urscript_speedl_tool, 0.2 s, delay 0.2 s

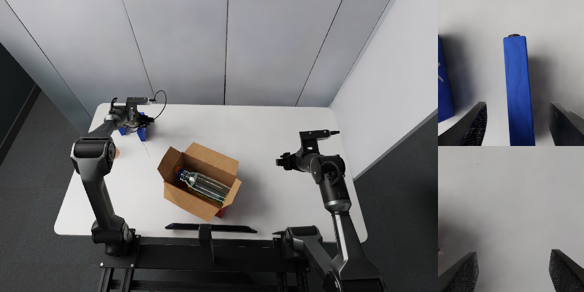R 256 715 381, -2 83 55, 100 -1 5, 60. L -361 895 658, -4 89 46, 100 1 6, 51. Camera 978, 0 86 51, 100 0 0

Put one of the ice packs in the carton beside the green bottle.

speedl(in_tool([0.000, 0.000, 0.000, 0.00, 0.00, 0.00]), a=5) # right
rq_move(92) # right
speedl(in_tool([0.001, -0.001, 0.029, 0.00, 0.00, 0.00]), a=5) # left
rq_move(119) # left
